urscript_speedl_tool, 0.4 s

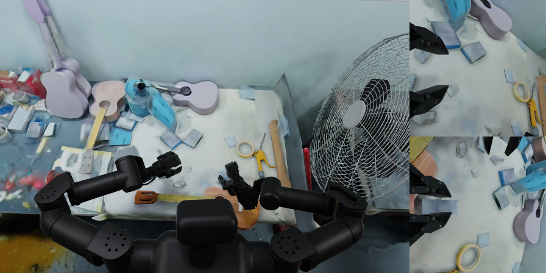R 115 1139 424, -27 75 60, 90 -2 44, 33. L -123 1152 503, 41 72 56, 46 37 -81, 66. Camera 1249, 1 87 49, 100 -1 0

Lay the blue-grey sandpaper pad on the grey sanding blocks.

speedl(in_tool([0.100, -0.020, 0.105, 0.04, -0.01, -0.02]), a=5) # right
rq_move(204) # right
speedl(in_tool([-0.048, 0.073, -0.112, 0.01, 0.21, 0.49]), a=5) # left
rq_move(99) # left
